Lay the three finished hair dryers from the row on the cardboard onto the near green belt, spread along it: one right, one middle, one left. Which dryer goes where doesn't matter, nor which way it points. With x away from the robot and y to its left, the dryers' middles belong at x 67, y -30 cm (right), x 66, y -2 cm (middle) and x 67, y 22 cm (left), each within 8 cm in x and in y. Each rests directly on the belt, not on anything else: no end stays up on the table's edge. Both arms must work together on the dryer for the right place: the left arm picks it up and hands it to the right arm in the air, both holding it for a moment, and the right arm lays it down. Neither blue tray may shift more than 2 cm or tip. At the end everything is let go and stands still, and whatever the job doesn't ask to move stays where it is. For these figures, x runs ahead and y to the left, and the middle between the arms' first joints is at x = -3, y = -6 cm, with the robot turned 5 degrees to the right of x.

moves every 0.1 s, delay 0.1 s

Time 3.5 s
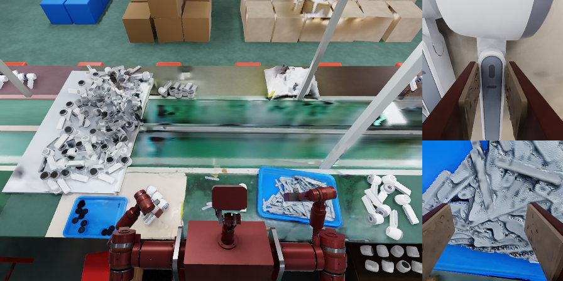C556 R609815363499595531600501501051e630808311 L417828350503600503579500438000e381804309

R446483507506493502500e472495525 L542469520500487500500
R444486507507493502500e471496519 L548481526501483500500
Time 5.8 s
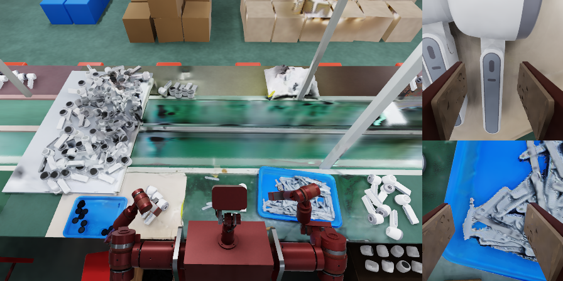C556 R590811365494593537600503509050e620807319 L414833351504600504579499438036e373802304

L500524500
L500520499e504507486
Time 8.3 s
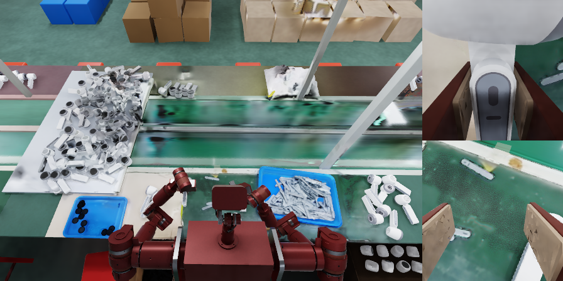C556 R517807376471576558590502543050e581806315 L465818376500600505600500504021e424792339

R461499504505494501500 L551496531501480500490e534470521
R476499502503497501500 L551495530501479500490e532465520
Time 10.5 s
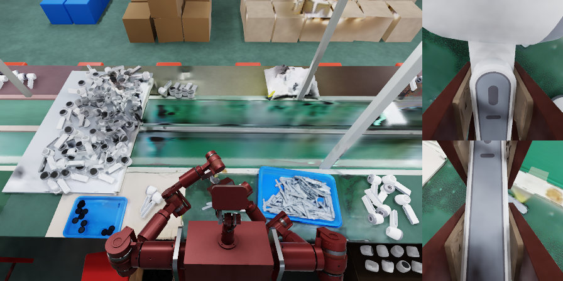C556 R501816387466573560587499550020e575804313 L497816395498600505588499548021e446769350

R500500500500500500480
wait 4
L500500500500500500523
L500500500500500500523
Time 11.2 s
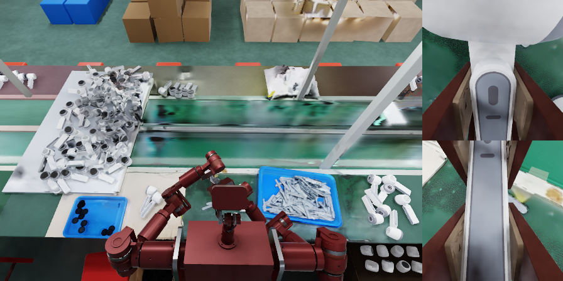C556 R501816387466573560587499550020e575804313 L497816395498600505588499548033e446769350

L500501500500499500510
hold
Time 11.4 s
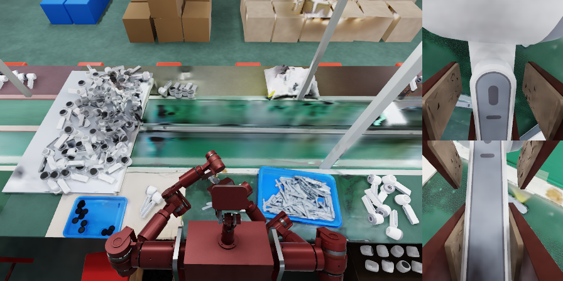C556 R501816387466573560587499550020e575804313 L497816395498600505588499548044e446769350

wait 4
L499491500
L498483499
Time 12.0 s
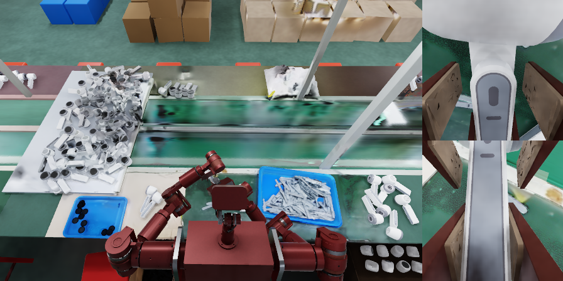C556 R501816387466573560587499550020e575804313 L496815395498600505587499549044e446768350

L489471495501503500500
L481462492502505500500e476487514
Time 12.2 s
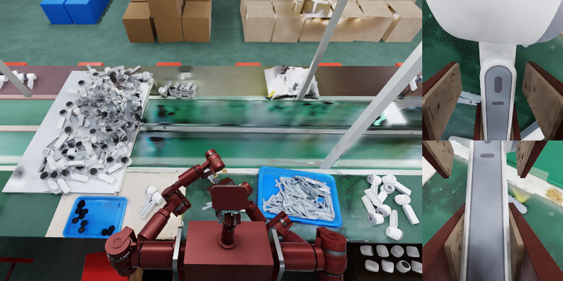C556 R501816387466573560587499550020e575804313 L495809394498600506589499546044e444766352

R507501504 L465483487504511500485e455507510
R515501508499500501490 L449506483506517500485
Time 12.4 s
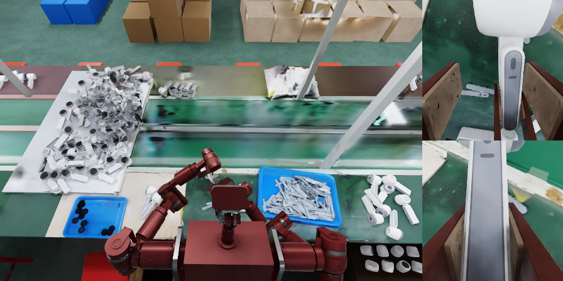C556 R502815388466573560586499550020e576805313 L488803391499600510592497539034e436768353

R529503518 L444516480506517500495
R540504527e522505505 L445517479506517500500
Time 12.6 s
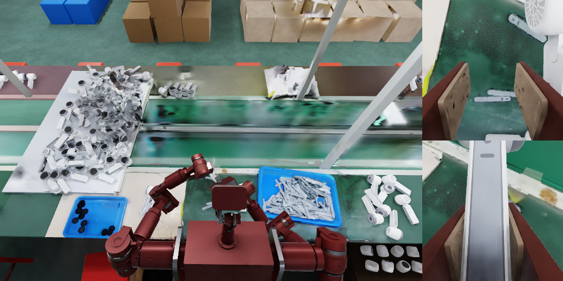C556 R507816391465573559586501551020e579806314 L476806387501599514597495526031e423775352

R544506534e523504507 L445517479506518500500
R544509539 L445517480506518500500
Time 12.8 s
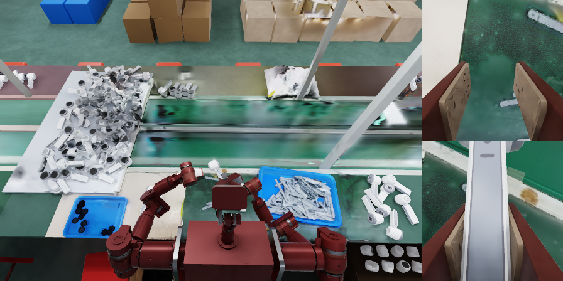C556 R517817398466573559586500550020e585806316 L464810383503598519599494511030e410782347

R543510542 L445516480507517500500
R541509543 L445516479507517500500
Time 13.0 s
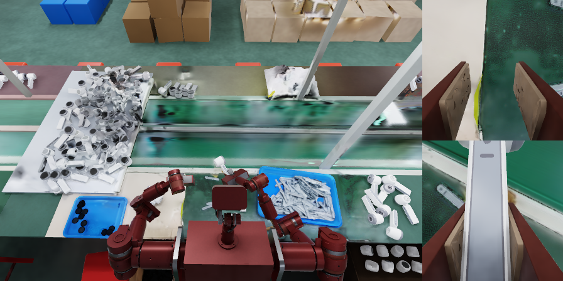C556 R527820407466573559586500550020e590806319 L452813379506597523600494496030e396787341

R540509544e512495512 L445517478506517501500
R540510544e508493511 L445517479506517501500e440512443
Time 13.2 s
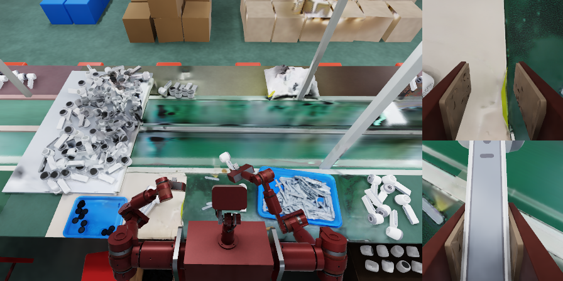C556 R536822417466573559586500550020e594805322 L441816374510596527598495482030e382790331

R539510543 L445516479506517500500e479539427
R539509544 L446516478506516500500
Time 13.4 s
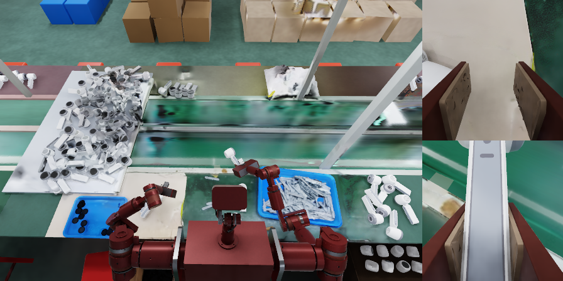C556 R544824426466573559586500550020e597803325 L428819371514594532594497467030e379798317

R539510544 L451518477504514499500
R540511544500502500490e502484518 L451522472503515498500e565540450
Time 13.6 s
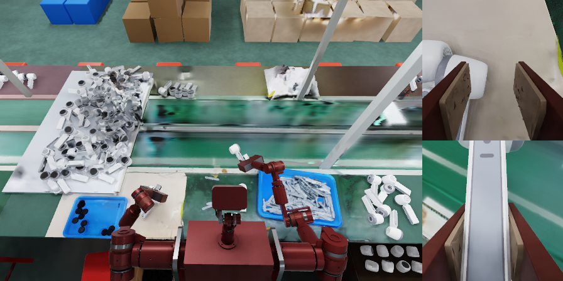C556 R553827435466573559586500550020e600800330 L419821368518593534589499455030e389809305

R531522534e492489510 L463518479503510499500e542521470
R520534523 L478512486502506499500e512508479
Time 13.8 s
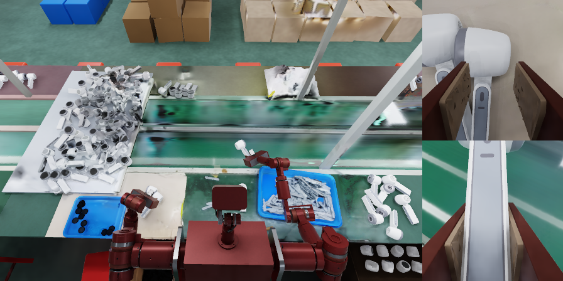C556 R561831444467573560587500549020e600798332 L410825364521592534585500447030e398815297

R512538514 L490504494
R505537507 L497501499
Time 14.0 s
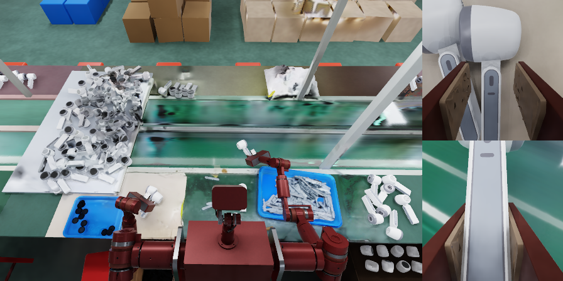C556 R564840447467573560587500549020e599797333 L407826362522592534584500446030e400816295

R502527503 Le497500498
R501518500e494500498 Le496499498
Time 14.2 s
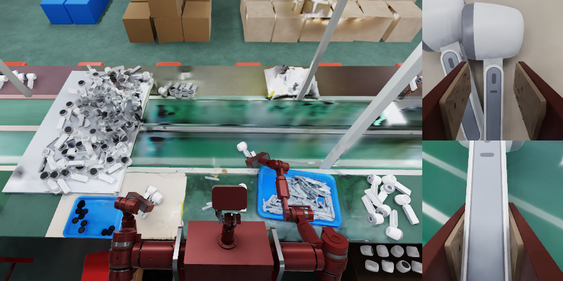C556 R564846447467573559587500549020e599797333 L407826362522591534584500446030e400816295

R501508500e493499499
hold
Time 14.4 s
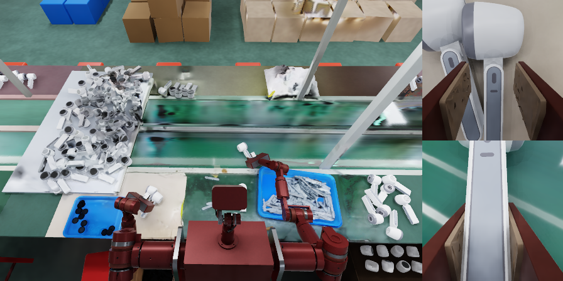C556 R565848447467573559587500549020e598797333 L407826362522592534584500446030e400816294

hold
hold
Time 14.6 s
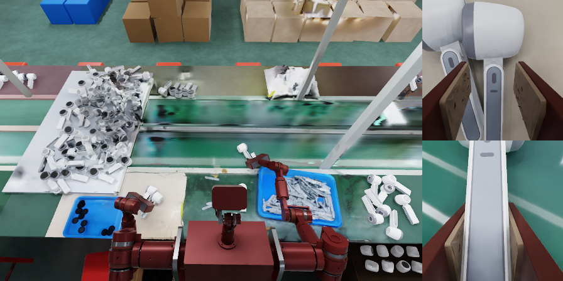C556 R565848447467573560587500549020e598797332 L407826362522592534584500446030e400816294

R499501500
R499502500
R500503500
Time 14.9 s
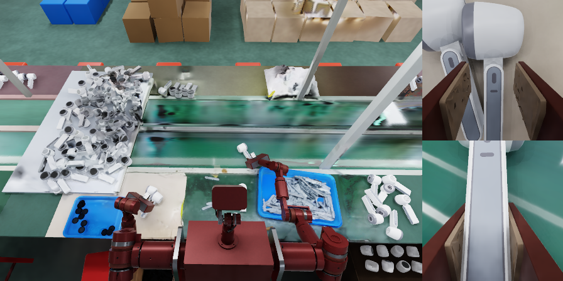C556 R565848448467573560587500549020e597797332 L407826362522592534584500446030e400816294

R500503500
R500502500
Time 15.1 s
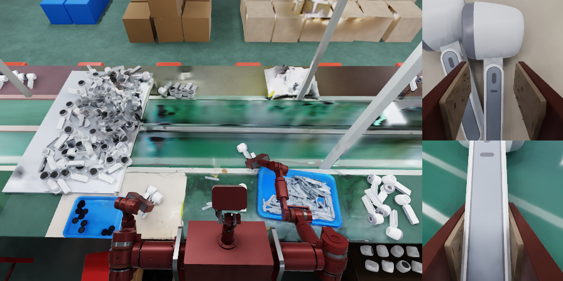C556 R564849448466573560587500549020e597797333 L407826362522592534584500446030e400816294

R500502500
R500503500
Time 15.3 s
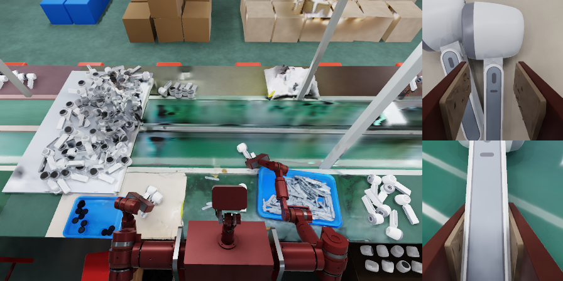C556 R564849448466573560587500549020e597796333 L407826362522592534584500446030e400816294

R500500500
R500500500
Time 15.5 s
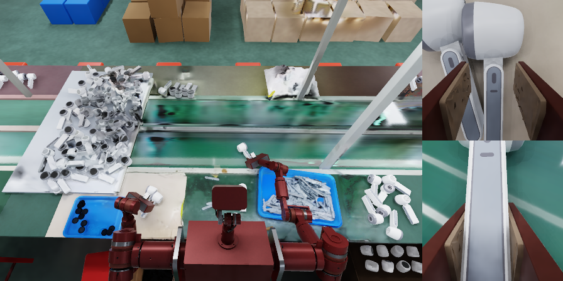C556 R564849448466572560588501548020e597796333 L407826362522592534584500446030e400816294

hold
hold
R500500500500500500526 L501507500
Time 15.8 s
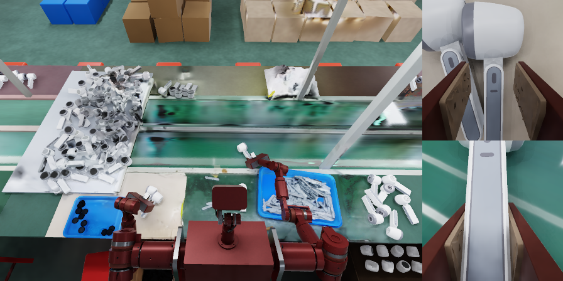C556 R564849448466572560588501548020e597796333 L407826362522592534584500446030e400816294

R500500500500500500526 L502515500500501499500
R502493497500500500512 L502517499
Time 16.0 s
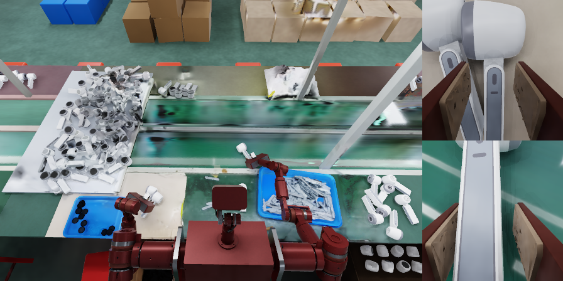C556 R564849448466572560588501548046e597797332 L407829362522591534583500445030e400816291

R504485493 L501516499
R507469487 L500516499
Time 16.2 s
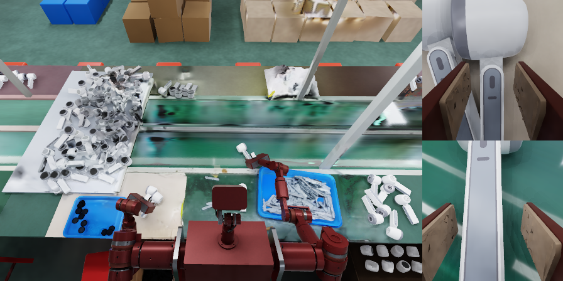C556 R564845447466572560587501549046e598798331 L408833362523591534583500445030e401817288

R510456482 L500516500
R512452480e497505492 L500517500
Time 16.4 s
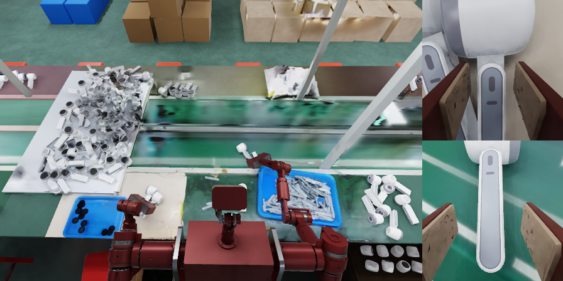C556 R566835443466572560587501549046e598799329 L408836362523591534583500445030e401817285

R512453480e496502496 L500517499
R508466486 L500510499500500500471
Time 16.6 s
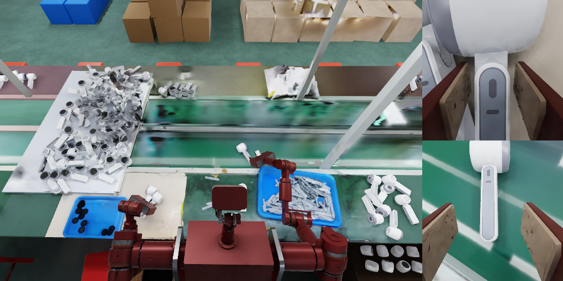C556 R570825438466573560587500549046e598800328 L407840362523591534583500445030e402817283

R505479491 L500502500500500500471
R502490496 L500500500500500500480
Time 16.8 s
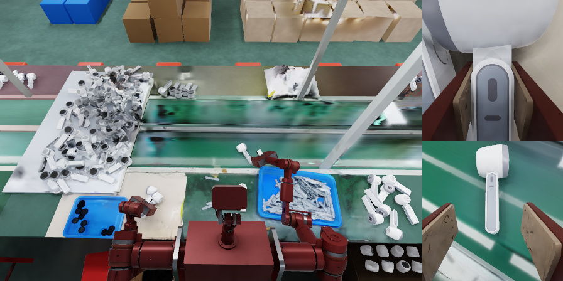C556 R570820436466573560587500549046e597800328 L407840362523591534583500445021e402817282

R501498500 L500500500500500500480
L500500500500500500480
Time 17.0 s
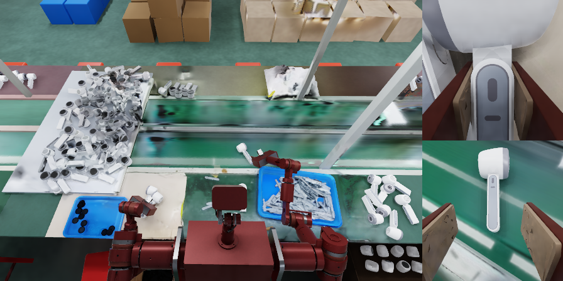C556 R570820436466573560587500549046e597800328 L407840362523591534583500445021e402817282

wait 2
L503491500
L506482500
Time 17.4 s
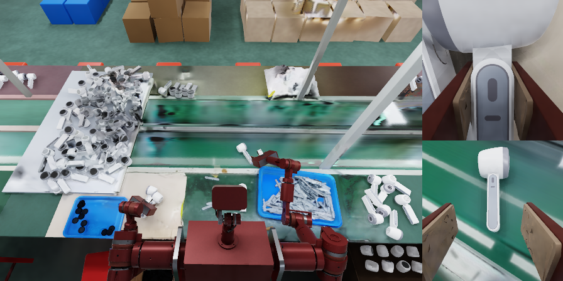C556 R570820436466573560587500549046e597800328 L408839362522591534584500445021e402817283

L511466503
L516452505500501500490
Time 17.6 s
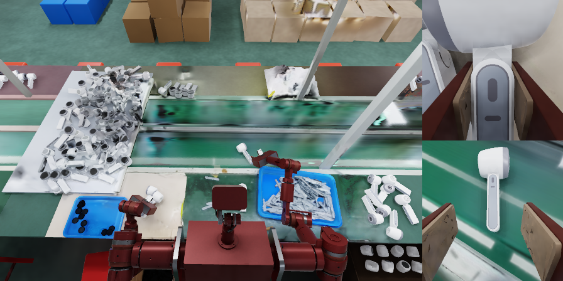C556 R570820436466573560587500549046e597800328 L410833362522591534584499445021e404817290

L517463528502506502490
L518478550504509502490e514486554
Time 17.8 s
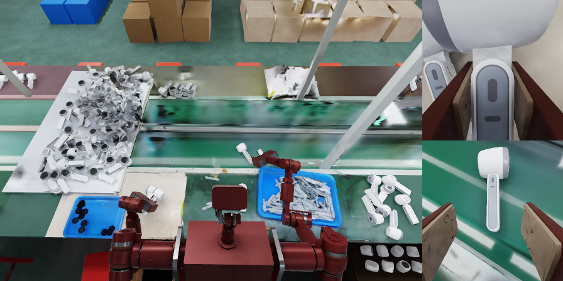C556 R570820436466573560587500549046e597800328 L414824367523591533581501442021e407815302

L514492558504511503490e506486542
L512501561504511503490
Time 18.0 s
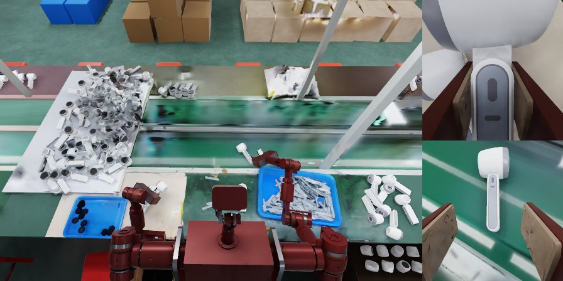C556 R570820436466573560587501549046e597800328 L418822380524591534576504435021e409812311

L511504561503511503490
L511504561503511502490
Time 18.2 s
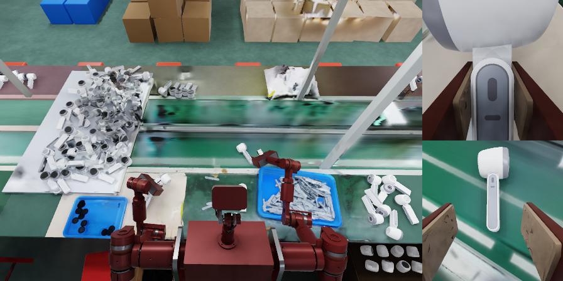C556 R570820436466573560587501549046e597800328 L421824393525591533570507429021e408809319

L511504562504511502490
L511504561504511503490
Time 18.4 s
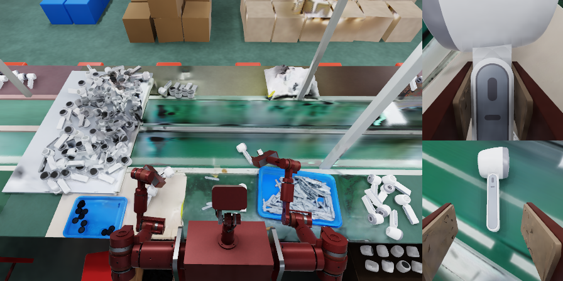C556 R570820436466573560587501549046e597800328 L423825406526590534563510423021e408804326

L511504561504511503490
L511503562504511503490
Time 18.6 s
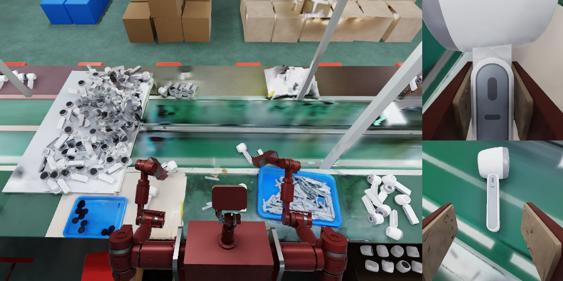C556 R570820436466573560587501549046e597800328 L426827419527590534555514418021e407798334

L511503561503511503490e498461539
L511504562503511502490e501454540
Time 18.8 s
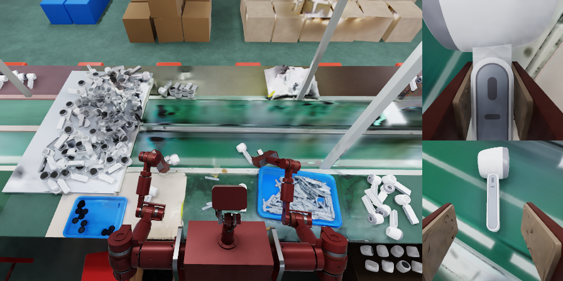C556 R570820436466573560587501549046e597800328 L429828432528590533547517413021e408790342

L508519548503508501490
L506532534502504501490
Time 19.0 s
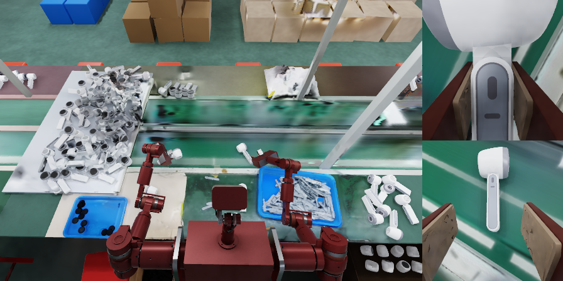C556 R570820436466573560587501549046e597800328 L430831445529589534541521411021e409782349

L504535518
L503531509
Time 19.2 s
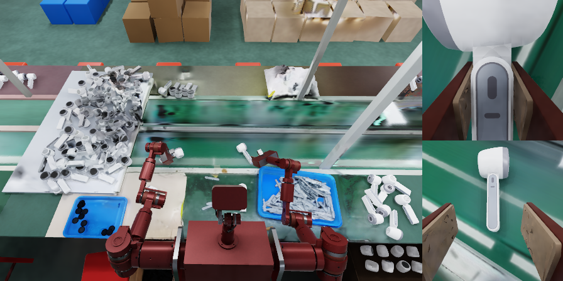C556 R570820436466573560587501549046e597800328 L431840448529590533540520410021e411778352

L501524504
L500514502
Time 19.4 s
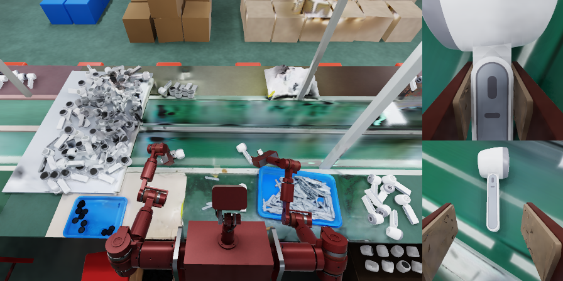C556 R570820436466573560587501549046e597800328 L431847448529590533540520410021e412777353

L500506501
hold
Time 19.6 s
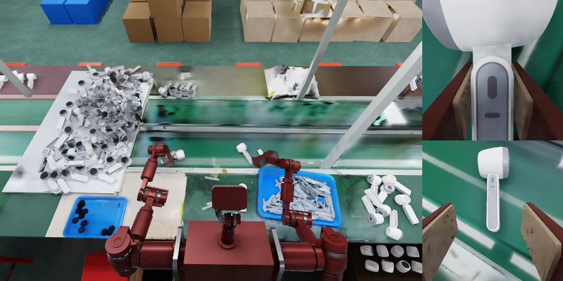C556 R570820436466573560587501549046e597800328 L431848448529590533540520410021e412777353

hold
hold
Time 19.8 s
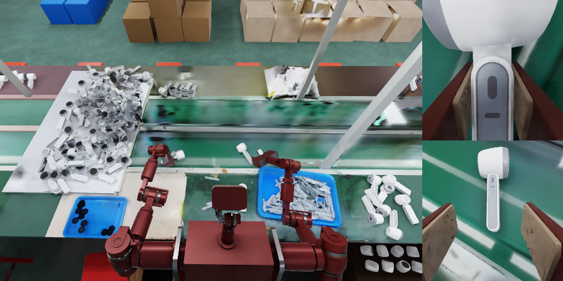C556 R570820436466573560587501549046e597800328 L431848449529590533540520410021e412777353

L500500500500500500525
L500500500500500500525
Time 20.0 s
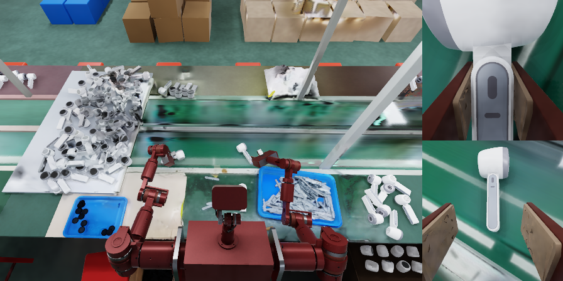C556 R570820436466573560587501549046e597800328 L431848449529590533540520410033e412777353

L500500500500500500512
hold
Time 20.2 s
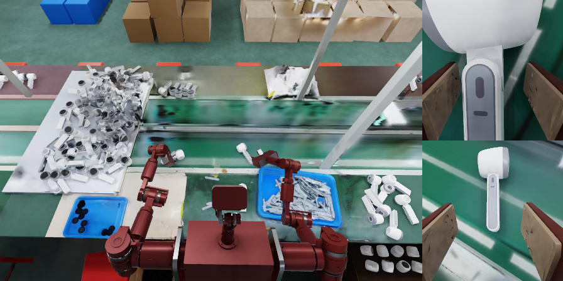C556 R570820436466573560587501549046e597800328 L431848449529590533540520410045e412777353

hold
hold
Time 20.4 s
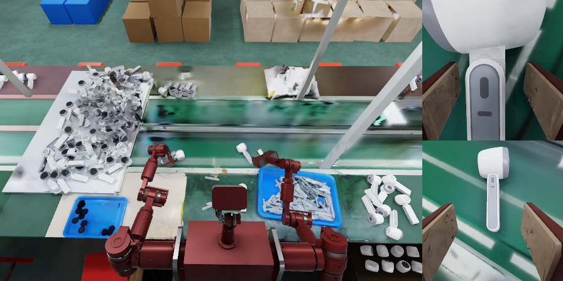C556 R570820436466573560587501549046e597800328 L431848449529590533540520410045e412777353

L498492499
L496485498
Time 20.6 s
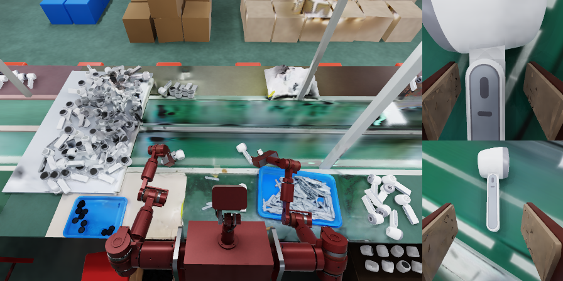C556 R570820436466573560587501549046e597800328 L432846449530589534539521410045e412777353

L490471495
L486458493
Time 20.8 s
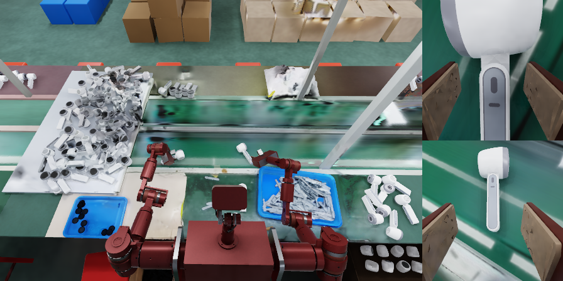C556 R570820436466573560587501549046e597800328 L430840448530590533540520410045e410778352

L482458481500496499500
L480461468499492498500
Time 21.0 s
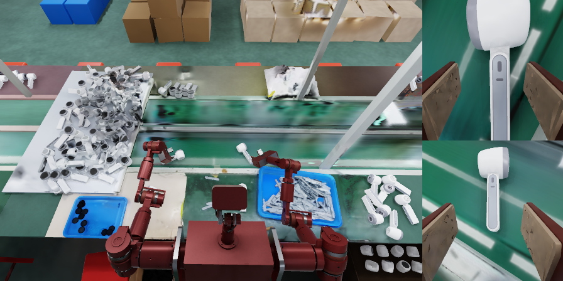C556 R570820436466573560587501549046e597800328 L427829445530589535542521412045e406781350

L480480455498489498500
L481495447498486497500
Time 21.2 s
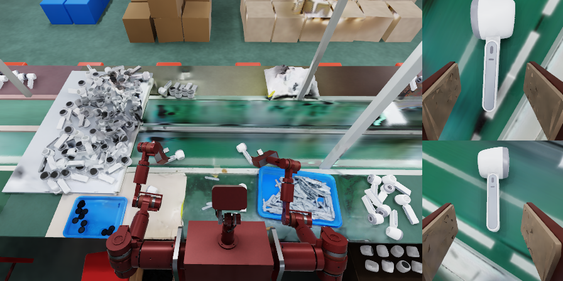C556 R570820436466573560587501549046e597800328 L422823436528589536550519416045e403788344

L481501443498484497500
L482502443498484497500
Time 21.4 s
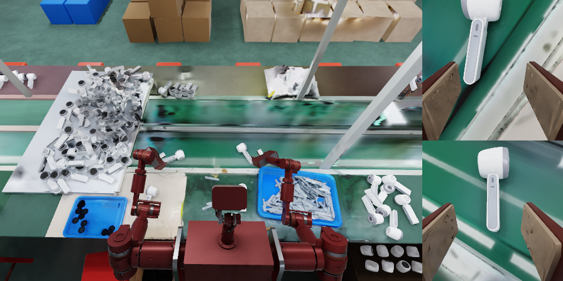C556 R570820436466573560587501549046e597800328 L418823424526589538561516422045e401796335

L483502443497485497500
L482501444497484497500
